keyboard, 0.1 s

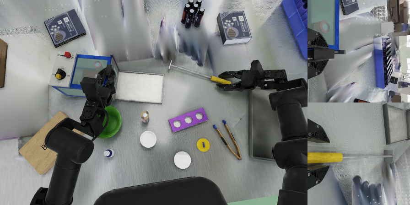R 330 810 341, -73 64 23, 29 0 96, 46. L -185 660 315, 8 38 92, 100 0 -8, 23. Camera 830, 0 96 27, 100 0 0

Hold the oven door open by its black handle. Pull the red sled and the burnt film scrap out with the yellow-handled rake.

R> r1 x45 L> x23
